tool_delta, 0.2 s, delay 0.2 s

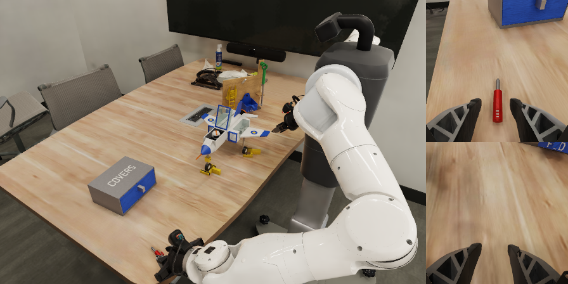R 302 689 1112, -53 71 46, 67 2 74, 30. L -133 696 467, -59 58 57, 70 0 72, 30. Camera 744, 0 56 83, 100 0 0

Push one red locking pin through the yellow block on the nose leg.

R519547501495502507501 L500500500500500500501
